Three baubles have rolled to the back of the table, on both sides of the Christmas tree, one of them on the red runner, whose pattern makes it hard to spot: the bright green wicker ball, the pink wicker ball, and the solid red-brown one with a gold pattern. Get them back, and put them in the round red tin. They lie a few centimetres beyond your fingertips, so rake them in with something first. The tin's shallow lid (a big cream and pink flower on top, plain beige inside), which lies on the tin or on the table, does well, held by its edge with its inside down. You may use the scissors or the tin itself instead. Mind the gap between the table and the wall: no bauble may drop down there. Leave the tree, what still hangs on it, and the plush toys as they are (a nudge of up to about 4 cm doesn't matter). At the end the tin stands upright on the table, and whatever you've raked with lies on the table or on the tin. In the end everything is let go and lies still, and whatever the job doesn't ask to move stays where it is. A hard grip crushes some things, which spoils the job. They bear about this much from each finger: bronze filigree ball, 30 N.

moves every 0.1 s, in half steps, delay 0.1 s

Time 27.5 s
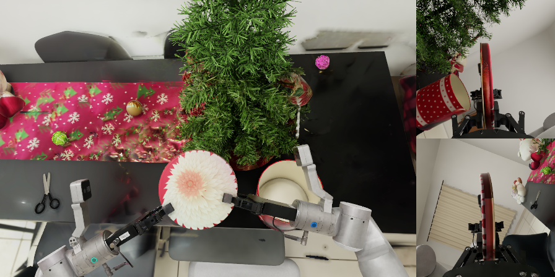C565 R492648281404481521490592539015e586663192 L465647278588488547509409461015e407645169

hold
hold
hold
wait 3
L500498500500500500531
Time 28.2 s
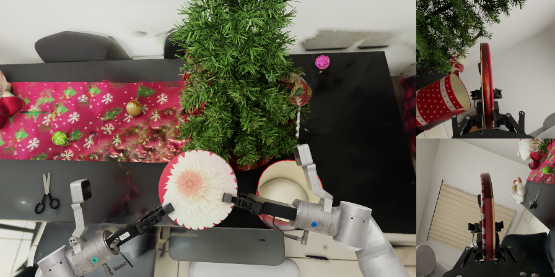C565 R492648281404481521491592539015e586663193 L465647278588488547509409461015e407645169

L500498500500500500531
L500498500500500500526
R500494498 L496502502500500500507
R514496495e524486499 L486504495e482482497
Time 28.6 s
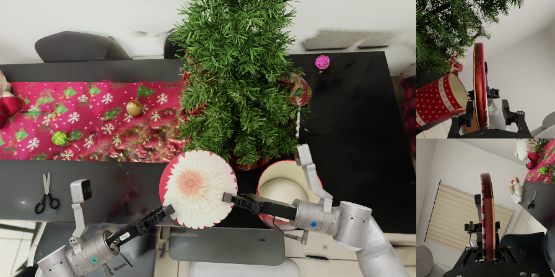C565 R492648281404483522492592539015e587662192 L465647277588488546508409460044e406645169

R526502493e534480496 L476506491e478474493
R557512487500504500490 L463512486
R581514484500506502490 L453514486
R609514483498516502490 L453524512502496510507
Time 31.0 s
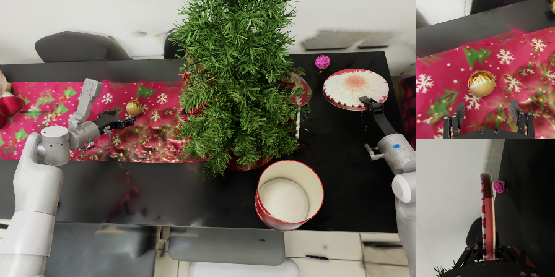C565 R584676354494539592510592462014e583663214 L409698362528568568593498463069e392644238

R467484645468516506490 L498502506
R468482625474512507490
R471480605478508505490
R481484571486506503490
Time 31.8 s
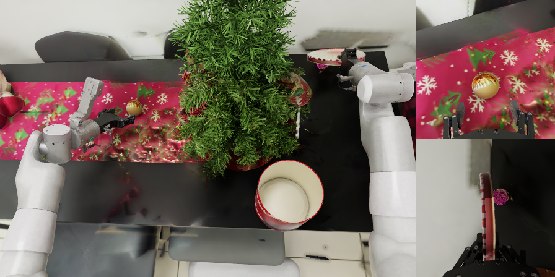C565 R577676383501562578499578438014e573652253 L409698363528568568593499463069e393644239

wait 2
R497502514 L504508508
R497504526 L505516516
R494510546 L513528529
R493516560 L516536539
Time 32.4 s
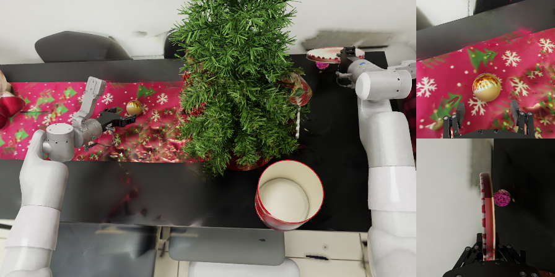C565 R577677387501562578499578438014e572650256 L409700365527568569593500463069e395645242

R494530546 L522540543
R495540528 L520538543
R496548506 L516530533
R494544494 L513522525
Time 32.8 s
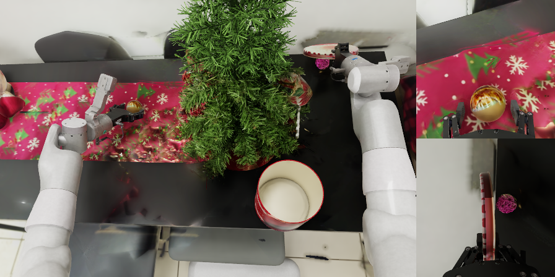C565 R576685394501562579499579438014e570645261 L413709374527568569593500463069e403645252

R497528480 L505510512498500500475
R498518468 L504502504498500500475
R500506456 L500500500500500500483
R503504446 L500502498500502500492
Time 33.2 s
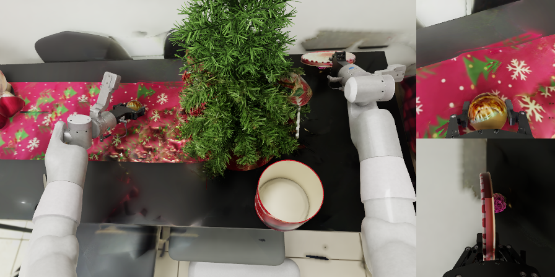C565 R576688390501562578500578438014e570648257 L414710376527568568593500463053e405644255

R503506432 L500502498500502500492
R502508424 L500502498500500500492
R502508418
R502508418e500544426
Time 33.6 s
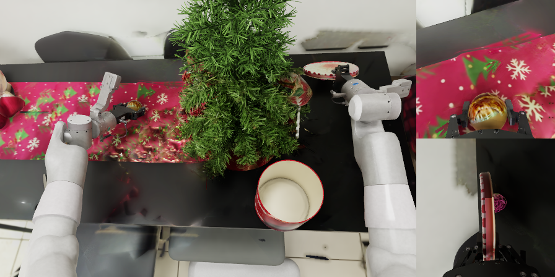C565 R575687376501562579499579438014e572658244 L414710376527568568593500463053e405644255

R504508418e496540428
R498508420
R497508430
R501506442
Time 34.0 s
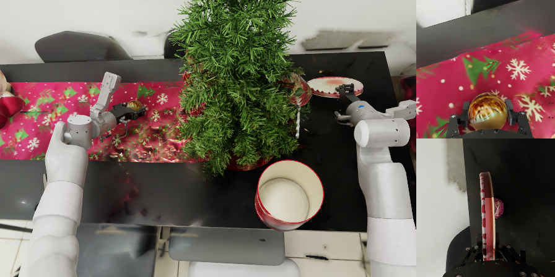C565 R575688362501562579500579438014e573664232 L414710376527568568593500463053e405645255

R502506454
R502504460
R502504466
R501502470
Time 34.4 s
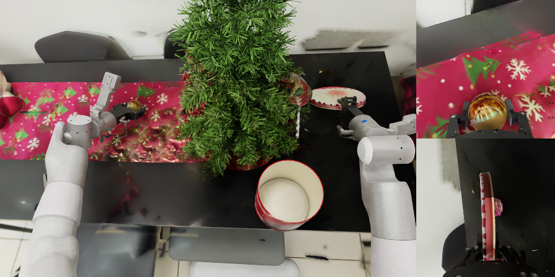C565 R575688354501562579500579438014e574667224 L414710376527568568593500463053e405645255

R501502482
R502502494
R502500498
hold
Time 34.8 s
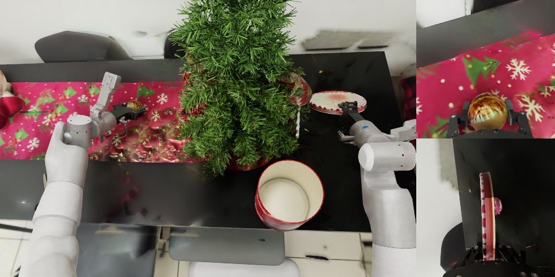C565 R576688351501562578499578438014e574667222 L414710376527568568593500463053e405644254

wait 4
R500486504 L500486500
R500474510 L500474500
R501448520 L504448500500502500490
R501434526 L508428500502504500490
R511442515506500498490 L519430485502516504490
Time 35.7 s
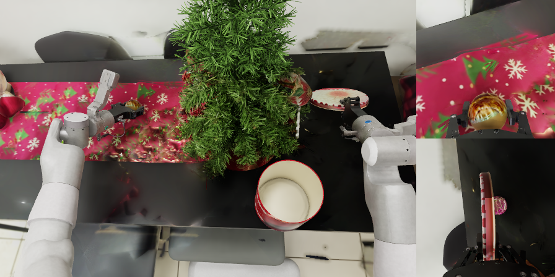C565 R576681353501563578499578437014e575667223 L414703374528569567593500462053e401643252

R520460501508502496490 L532444467498526508490
R544494470512506491490 L547456440495540516490
R559514449519508489490 L562458423495552520490
R574542418521508487490 L569458403495558522490
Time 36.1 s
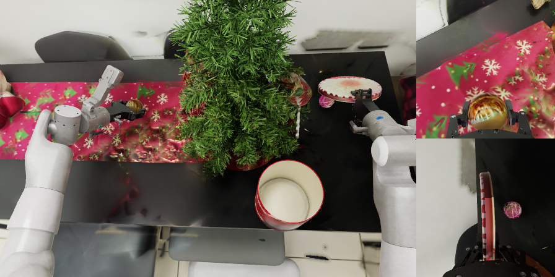C565 R582675351505555583501583445014e576666220 L422695365536573558582504443053e395639248

R581552400525508485490 L573452395495560522490
R576562382523506487490 L573448391497558522490
R566566375520506491490 L571444393499556520490
R552564370520502493490e463472362 L567440391501550518490
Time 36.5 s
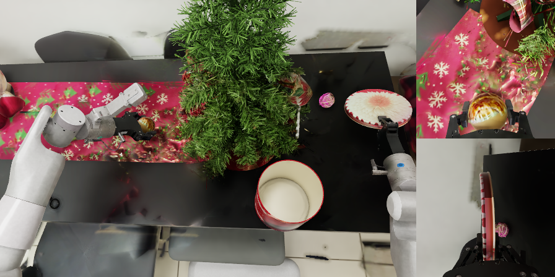C565 R597681333514536592507593463014e576666193 L436687343544582537551511414053e385631242

R540564368520500495490e456464378 L563438393503546518490
R525564359520498501490 L559436391507540516490
R511564356518494505490 L557434389509536512490
R493560355514490507490 L559436389510534510490
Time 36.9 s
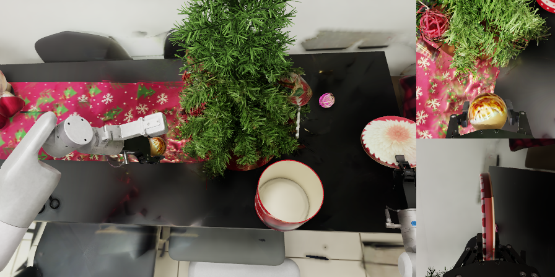C565 R604690305512514598509598485015e570658168 L450674317543587524518518403053e379623236

R481556357512488509490 L565436391510532510490
R466548366510486510490 L587446406510532510490
R460546374508484510490 L604454421511532511490
R463542402504486508490 L627466438510532508490
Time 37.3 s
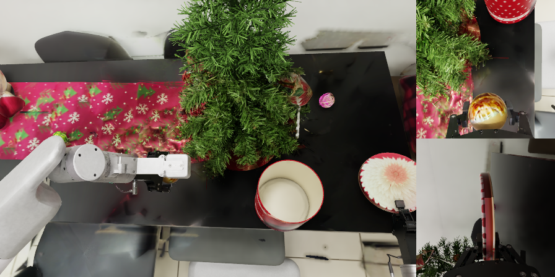C565 R597697279500504600504600496015e567649156 L465664298541589520495524403053e380620239

R472542427502490508490e493486486 L637474451508532510490
R478534453502492506490e496500498 L646484465506532508490e589498637
R486536465502496504490 L647490475504530508490e604478635
R491540482 L641500491504526510490
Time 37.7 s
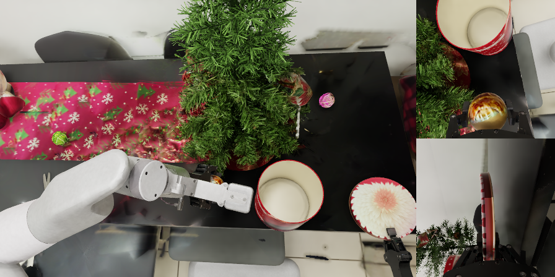C565 R593704268495502600501600498015e567647154 L493662290538591514475525406053e395623260

R494544492 L642504495504526510490
R498538500 L622506498502522508490
R500532500 L604506501502518508490e603464557
R500518502500500500531 L572504504502512506490e570460537
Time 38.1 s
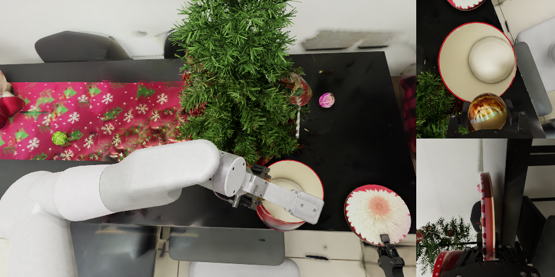C565 R592711266494502600500600498015e567649156 L515664289534593509461523411053e415620276

R498508502500500500531 L546500506504508504490
R498502500500498500526 L520498505
R498502500500498502508 L510496502
L504496502
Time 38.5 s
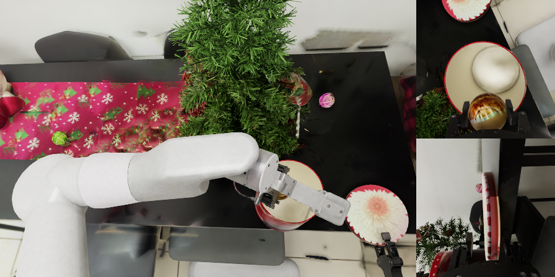C565 R593712267494502600500600498044e568650157 L523665290532594509457523413053e424615281

L502496500
L502496500
L502496500
hold
hold
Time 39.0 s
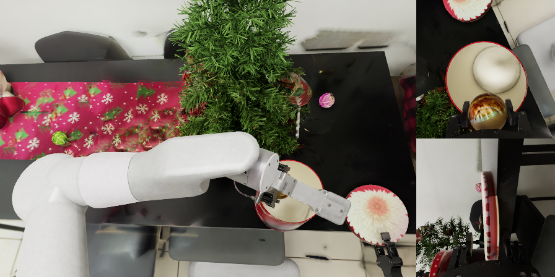C565 R592713267494502600500600498044e568650157 L523665290532594509457523413053e425615281

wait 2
L506510500
L510522502
L518548505498500504490
L524568507496500508490e536504508
L528582503496500510490e542506506
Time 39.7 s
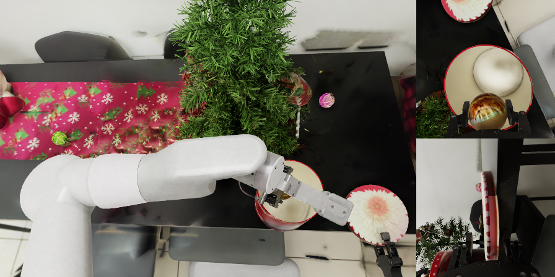C565 R592713267494502600500600498044e568650157 L526671290531595508456522413053e428618281

L526584507500498510490
L526584501498498508490
L522582497496500506490
L520580497496500506490
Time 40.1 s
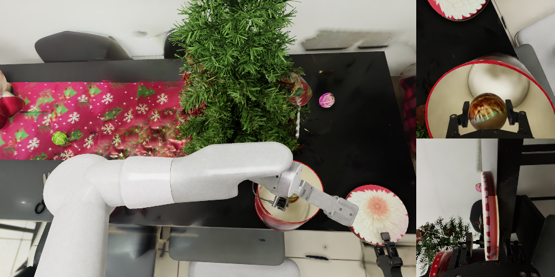C565 R592713267494502600500600498044e568650157 L532687291526596507455519413053e436622281

L518578495498498506490
L516576493
L515574489498500504490
L508558490
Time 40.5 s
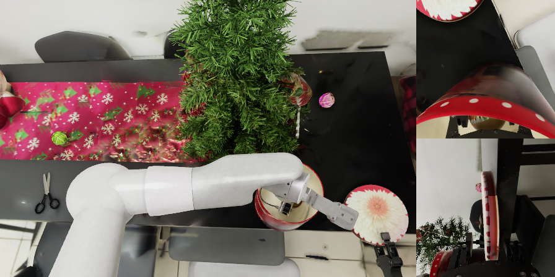C565 R592713267494502600500600498044e568650157 L536704290523597506455516412053e443629279

L504540494
L500520498500498502515
L500508498500498502515
L500500502500500502512
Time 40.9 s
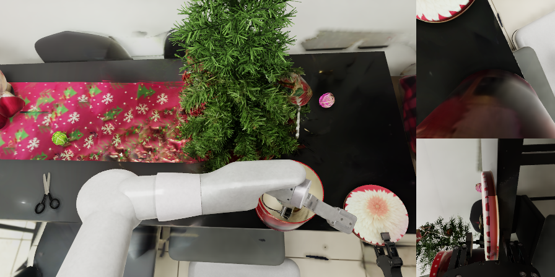C565 R592713267494502600500600498044e568650157 L537709289522597506455516412060e445632277

L496502502
L498502502
hold
hold
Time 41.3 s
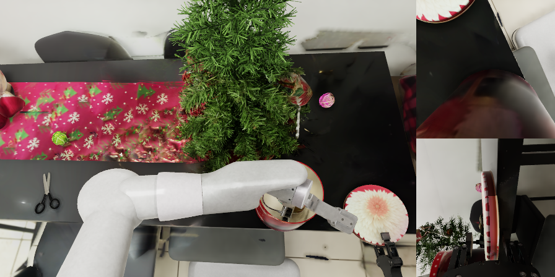C565 R592713267494502600500600498044e568650157 L537709289522597506454515412067e446632277

hold
hold
hold
hold
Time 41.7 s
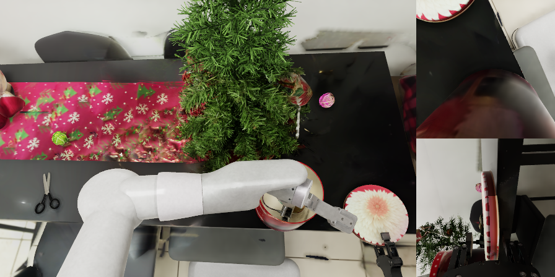C565 R592713267494502600500600498044e568650157 L537709289521598506454515412067e446632277

hold
hold
R501500486 L494488502498498500500
R503498472 L490476502
R504500450 L484440505496498498500
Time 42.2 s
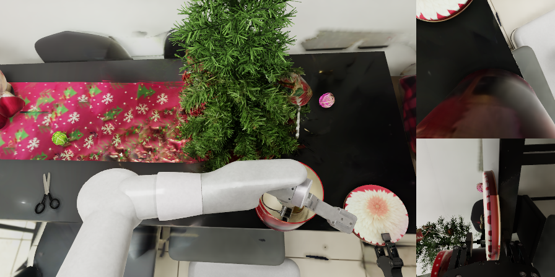C565 R592712265493501600499600499044e568649156 L536707289521598505455514412067e444630278

R505498436 L482414503
R505478446498500496500 L478392509498498498500
R504458462500498492500 L476382505496500496500
R501426486503494488500 L476378505
